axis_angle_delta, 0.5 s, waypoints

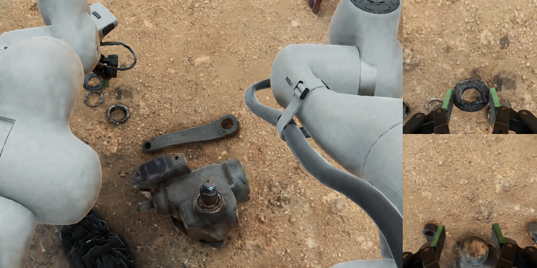R 586 -202 200, 0 0 -100, -87 -50 0, 72. L 690 303 46, 6 0 -100, 17 -98 1, 56. Camera 52 -56 1105, 46 8 -89, 17 -99 0

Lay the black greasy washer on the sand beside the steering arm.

right position: 0.1 0.0 0.0; rotation: -0.56 0.83 -0.06 0.4; gripper: 7.2
left position: -1.2 -0.1 1.1; rotation: 0.46 0.87 0.15 1.2; gripper: 1.5
